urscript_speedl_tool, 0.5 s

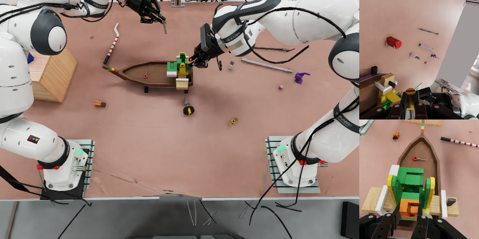R 54 856 638, -71 71 -1, -1 0 100, 29. L -83 775 817, 83 48 -28, 55 -79 27, 15. Camera 1027, 0 93 37, 100 0 0

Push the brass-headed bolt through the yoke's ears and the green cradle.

speedl(in_tool([0.000, 0.000, 0.000, 0.00, 0.00, 0.00]), a=5) # right
rq_move(254) # right
speedl(in_tool([0.023, 0.007, 0.102, -0.40, -0.06, 0.33]), a=5) # left
rq_move(255) # left
